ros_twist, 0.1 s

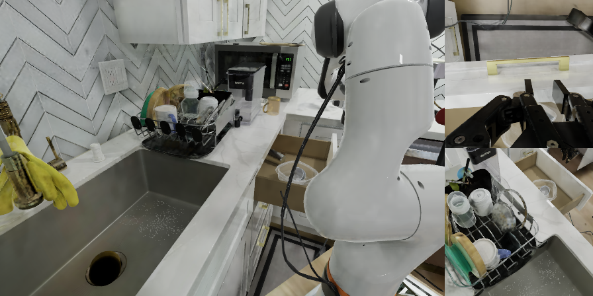R 355 -508 -25, -2 2 -100, -52 85 2, 30. Camera -103 368 426, 75 -47 -46, -53 -85 0

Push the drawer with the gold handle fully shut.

twist: {linear: {x: -0.005, y: -0.004, z: -0.060}, angular: {x: 0.00, y: 0.00, z: 0.00}}
gripper: {position: 0.030}
